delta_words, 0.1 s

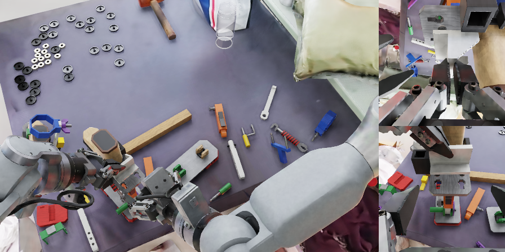R -106 787 366, -58 52 62, 73 1 68, 82. L -152 781 402, 47 77 44, -69 0 72, 8. Camera 1030, 0 84 55, 100 0 0

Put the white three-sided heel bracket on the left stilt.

R left 1 down 14 away 1 tipaway 0 open 1 L right 0 tipaway 0 close 8
